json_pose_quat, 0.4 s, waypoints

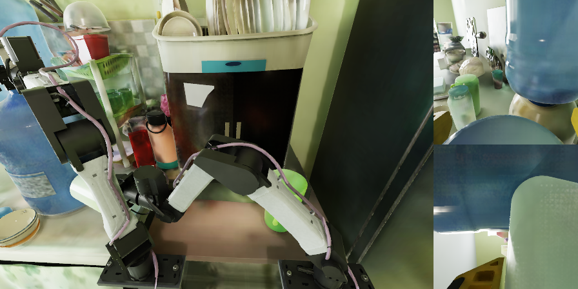R 178 379 148, 34 94 1, -1 1 -100, 9. L 310 662 456, 44 90 1, 90 -44 0, 94. Camera -259 1 559, 85 8 -52, 7 -100 -3
{"right": {"position": [0.178, 0.379, 0.148], "rotation": [0.700, -0.693, 0.126, -0.120], "gripper": 0.009}, "left": {"position": [0.310, 0.662, 0.456], "rotation": [0.376, -0.596, -0.375, -0.603], "gripper": 0.094}}

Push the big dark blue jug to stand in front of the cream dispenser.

{"right": {"position": [0.207, 0.395, 0.160], "rotation": [0.707, -0.680, 0.136, -0.140], "gripper": 0.000}, "left": {"position": [0.323, 0.683, 0.431], "rotation": [0.364, -0.611, -0.373, -0.596]}}
